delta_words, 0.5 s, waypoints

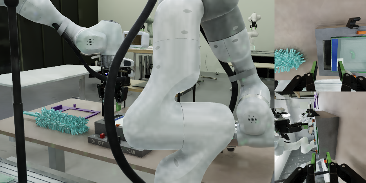R 143 384 1046, -89 14 43, 12 99 -6, 29. L -101 340 1205, 0 100 0, 84 0 -54, 54. Camera 458, 0 22 98, 100 0 0

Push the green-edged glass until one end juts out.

R right 0 open 1 L right 1 down 18 away 1 tipaway 0 close 54
